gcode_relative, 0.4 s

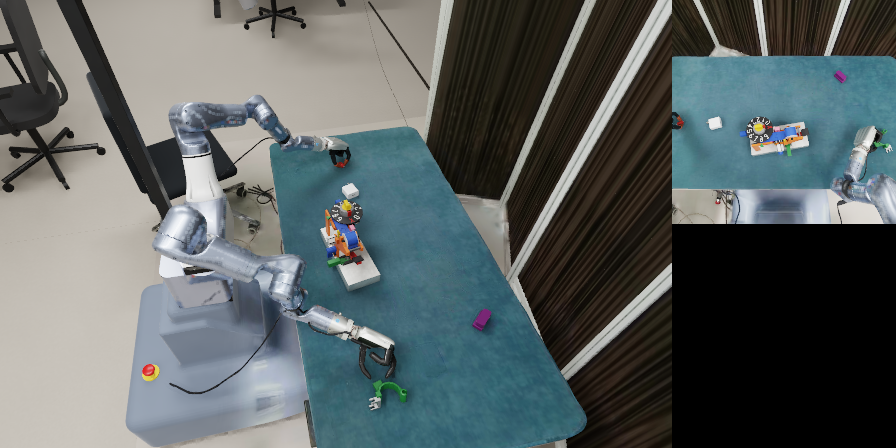R 412 -429 36, -10 -59 -80, 99 -12 -4, 39, tips -23 95 111, -39 127 134, -34 77 77, -48 82 64, -65 80 58. L 499 487 8, 20 -37 -91, 88 48 0, 16, tips -6 102 111, 12 114 144, 13 82 71, 32 78 72, 49 80 66. Camera 225 -829 1142, 12 65 -75, 98 -19 -1

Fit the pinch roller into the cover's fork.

T1 G91 G1 X-0.8 Y-3.3 Z-1.4 A0.4 B0.2 C6.5 S44.8
T2 G91 G1 X0.0 Y0.0 Z0.0 A0.0 B0.0 C0.0 S0.0
